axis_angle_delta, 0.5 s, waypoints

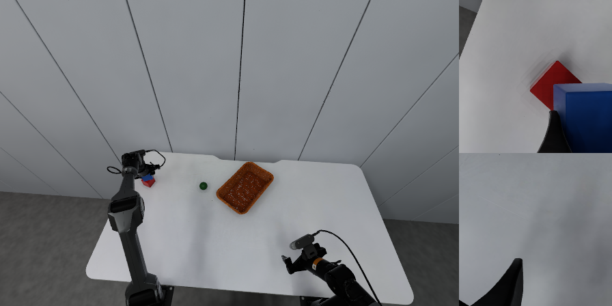R 174 -219 150, 50 26 -83, 46 -89 -1, 98. L 512 483 110, 29 11 -95, 38 -93 0, 48. Camera -55 40 1004, 64 2 -77, 6 -100 2

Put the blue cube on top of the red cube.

right position: 0.0 0.0 0.0; gripper: 10.0
left position: 1.3 1.8 -2.1; rotation: -0.22 0.75 -0.62 0.7; gripper: 0.5
